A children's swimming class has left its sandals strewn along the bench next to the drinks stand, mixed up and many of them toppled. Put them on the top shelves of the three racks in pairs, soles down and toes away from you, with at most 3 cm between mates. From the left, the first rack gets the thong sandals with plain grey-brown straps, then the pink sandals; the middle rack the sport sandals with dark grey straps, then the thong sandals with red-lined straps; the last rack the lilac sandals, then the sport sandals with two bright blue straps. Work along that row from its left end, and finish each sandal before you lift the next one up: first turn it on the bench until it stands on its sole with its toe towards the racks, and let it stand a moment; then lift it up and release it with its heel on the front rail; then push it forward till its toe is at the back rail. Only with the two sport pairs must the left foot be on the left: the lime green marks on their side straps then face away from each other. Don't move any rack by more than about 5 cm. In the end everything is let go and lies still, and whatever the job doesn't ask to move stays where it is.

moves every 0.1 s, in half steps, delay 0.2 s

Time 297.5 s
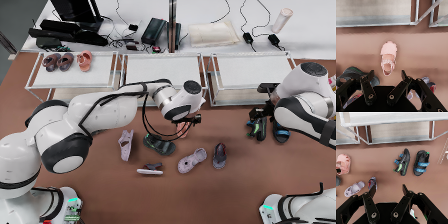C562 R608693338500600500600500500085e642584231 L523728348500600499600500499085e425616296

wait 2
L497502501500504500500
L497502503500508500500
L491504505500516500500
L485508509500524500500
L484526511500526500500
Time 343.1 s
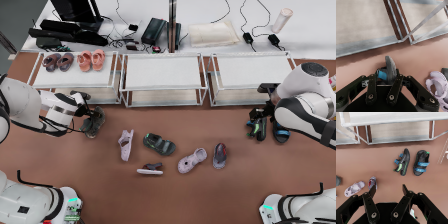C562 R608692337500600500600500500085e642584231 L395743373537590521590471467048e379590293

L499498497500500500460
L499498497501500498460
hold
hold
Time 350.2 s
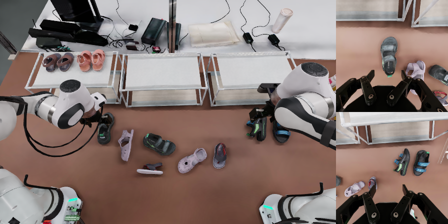C562 R608692337500600500600500500085e642584231 L410722346498600498600502502084e371581264

hold
hold
hold
hold
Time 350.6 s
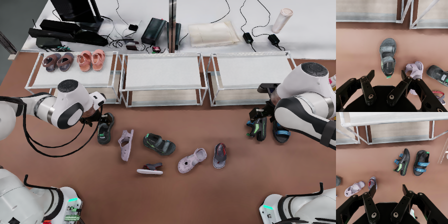C562 R608692337500600500600500500085e642584231 L411721347500600499600500502084e371581264

hold
hold
hold
hold
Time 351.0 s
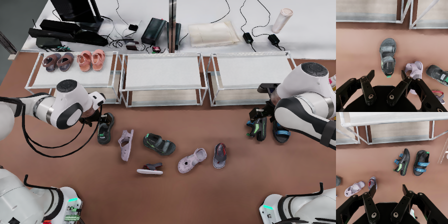C562 R608692337500600500600500500085e642584231 L411721346500600499600500502084e370581263

L499502497
L496502494
L495510487
L493516482
L494544484
L497568488
L498588495
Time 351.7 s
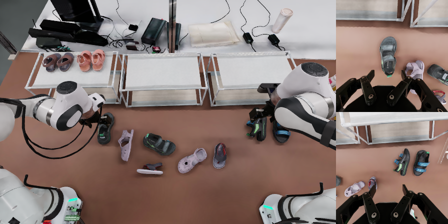C562 R608692337500600500600500500085e642584231 L410723344500600499600500502084e371581264

L498602499
L498596505
L501584507498502505500
L506562507498502505500
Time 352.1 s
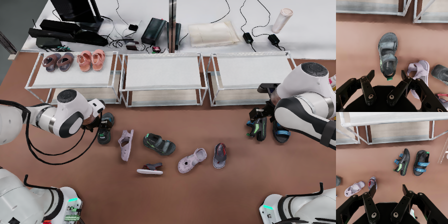C562 R608692337500600500600500500085e642584231 L409733342502600501600498503084e375582269

L512544508
L516526509
L517518510
L517514510
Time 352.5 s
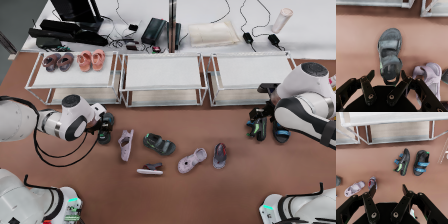C562 R608692337500600500600500500085e642584231 L407740342501600500600499503084e380583275

L517514510
L517514510497502501460
L517514510497502501460
L514514508498502504460
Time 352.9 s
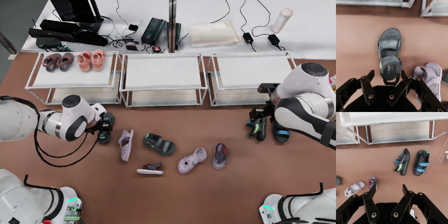C562 R608692337500600500600500500085e642584231 L408740342501600500600499503083e380583275

L508512506498502504460
L506512505498502504460
L506512505498502504460
L506512505498502504460
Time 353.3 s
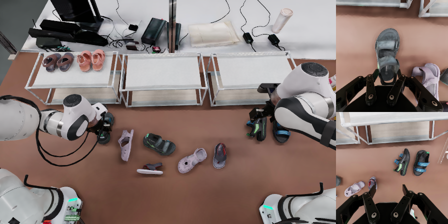C562 R608692337500600500600500500085e642584231 L409740343502600500600498502062e381583276

L505512504
L505512504
L505512504
L505512504
L506506505
L506500505
L506474505
L507448508
L510400511
L511356516
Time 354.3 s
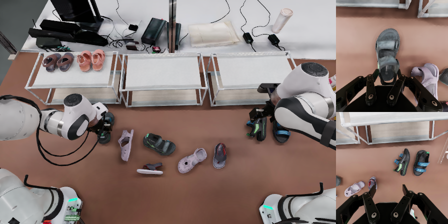C562 R608692337500600500600500500085e642584231 L410739344501600499600499501061e379583274

R488500508 L512314516500498500460
R476502514 L511290516503496499460
R441502533 L505284518504496500460
R409504551 L502290521504496502490
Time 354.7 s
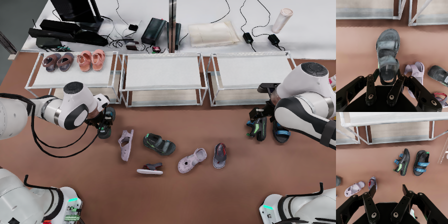C562 R608692338500600500600500500085e641584233 L415720348501600497600499500059e373581265

R369506573 L508318536504496506490
R342512589 L518346552503494508490
R324516599498502505500 L539390579500494509490
R319518605497502507500 L557424602498494510490
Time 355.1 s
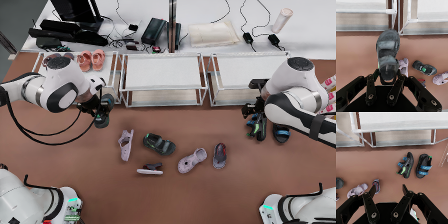C562 R596691345503600501600497501085e636583242 L420691352504600498600496499059e366580256

R318518607497502507500 L582462626496494509490
R320514608497502507500 L602490644494492508490
R322512604497502507500 L613506654491492509490
R322508600495502506500 L618510658491492509490
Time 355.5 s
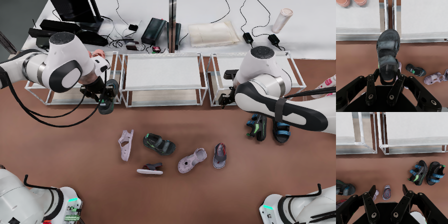C562 R571693360503600502600497503085e624585261 L431681366504600500600496499059e374582265

R323506596495504506500 L610508652492492507490
R325504597495504506500 L600504643493492506490
R327504598495502506500 L581504624495492506490
R328504601495502506500 L566502608495492506490
